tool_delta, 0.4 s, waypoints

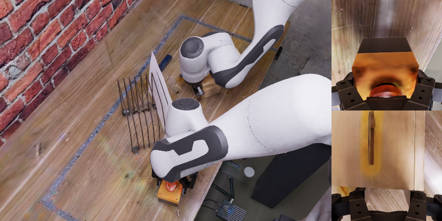R 113 952 719, 11 96 28, 41 21 -89, 47. L 18 918 302, -9 94 -33, 95 -1 -30, 65. Camera 996, 0 84 54, 100 0 0

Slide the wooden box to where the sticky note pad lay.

R543494503487504523501 L525521484509500522460
